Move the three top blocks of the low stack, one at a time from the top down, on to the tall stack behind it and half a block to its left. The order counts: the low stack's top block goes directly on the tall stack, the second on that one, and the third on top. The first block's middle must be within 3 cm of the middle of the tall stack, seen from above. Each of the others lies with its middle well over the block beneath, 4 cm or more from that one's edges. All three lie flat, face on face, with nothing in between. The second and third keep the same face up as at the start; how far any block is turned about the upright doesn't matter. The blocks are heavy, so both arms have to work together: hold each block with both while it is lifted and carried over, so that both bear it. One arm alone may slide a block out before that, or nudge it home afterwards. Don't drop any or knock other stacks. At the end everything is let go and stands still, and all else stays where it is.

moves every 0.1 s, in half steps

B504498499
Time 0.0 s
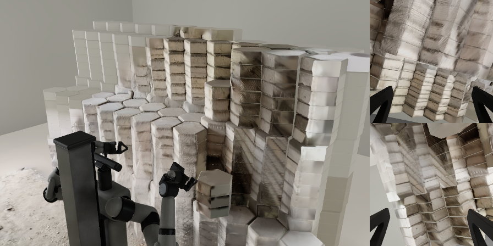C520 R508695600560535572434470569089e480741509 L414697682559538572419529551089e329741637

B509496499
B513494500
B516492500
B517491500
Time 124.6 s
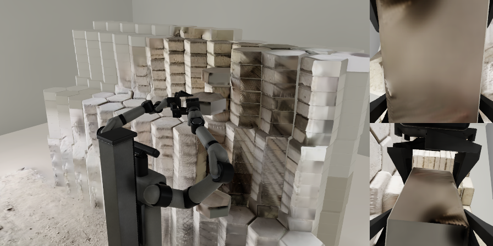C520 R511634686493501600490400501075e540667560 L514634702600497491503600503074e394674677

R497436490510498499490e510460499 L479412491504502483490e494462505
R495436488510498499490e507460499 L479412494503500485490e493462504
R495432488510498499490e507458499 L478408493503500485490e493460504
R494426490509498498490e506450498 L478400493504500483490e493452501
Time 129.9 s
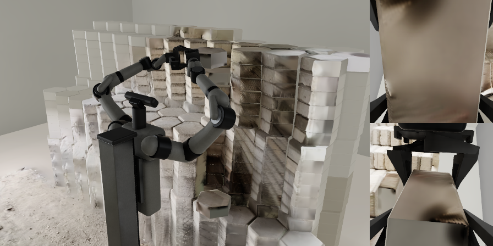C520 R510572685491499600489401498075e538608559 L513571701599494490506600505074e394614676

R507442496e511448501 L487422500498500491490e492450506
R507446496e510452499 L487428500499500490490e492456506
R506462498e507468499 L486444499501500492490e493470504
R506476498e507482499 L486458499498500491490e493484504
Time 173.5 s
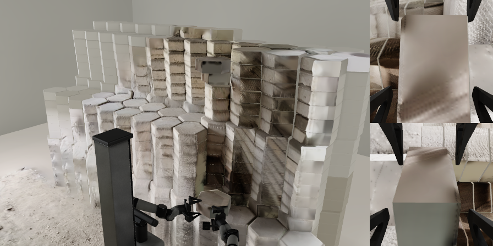C520 R542797675462500593500400500090e546782551 L527798690598499520501600501090e397785681

R500508503 L502508499
R499504508500498500500 L506506500
R495504512e502512511 L508506501
R493502514e502514511 L508504503
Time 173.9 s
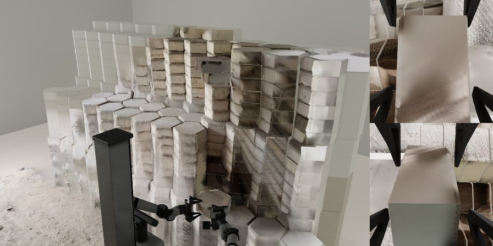C520 R542797677462499593499400499090e546782553 L528798690598499519500600501090e398784682

R492508512 L510504502
R495510512 L511504504
R498506510 L507504502
R498502510500498500500 L506504500
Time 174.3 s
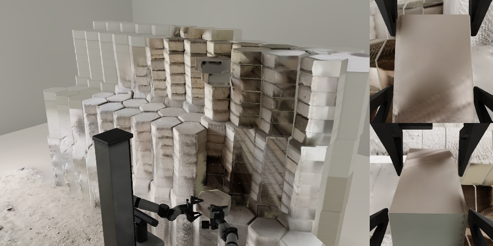C520 R541798679461500592499400500090e547782555 L530798690598499519500600502090e400784682

R496502511 L507504502
R497502508 L505504503
R494502505 L504504502
R497500505 L503504500
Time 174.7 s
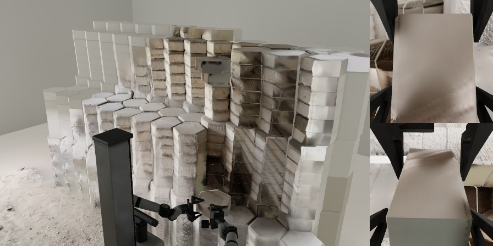C520 R540798681461501592499400500090e547782557 L531798691598499519501600502090e401783682

R498500504500498503460 L503504500497500500460
R501500502501500502460e500514500 L500504500499500498460
R502500499501500502460e500514497 L498504501499500498460
R499502498500500503460 L500504500499500498460
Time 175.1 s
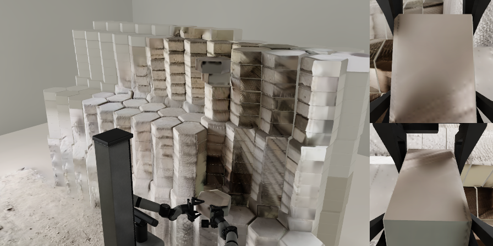C520 R540798682460501592499400500073e547783557 L531798691598499519500600501073e401783682

R499502498501500502460 L500502500499500498460
R500502500501500502460 L500502500499500498460
L498504501
L498504501
hold
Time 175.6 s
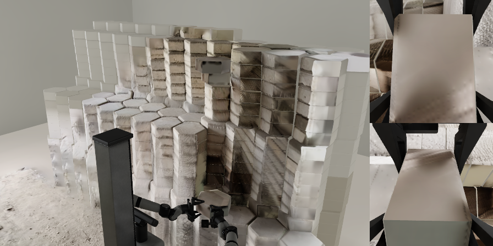C520 R540798681460500592499400500073e547783557 L531798691598499519500600501073e401783682

hold
hold
R499498498503500497490 L500500500503500497490
R499492498506500495490 L500498500508500493490
R499488498508500491490 L500494500508500491490
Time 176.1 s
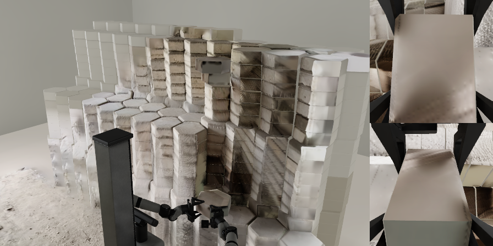C520 R540798681461499592499400498073e547783557 L532798691598497519503600502073e402784683

R499482498509500489490 L498492501509500489490
R499480498510500487490 L498488501509500489490
R500476500511500485490 L498486501512498490490
R497472500512500487490 L500486503512498490490
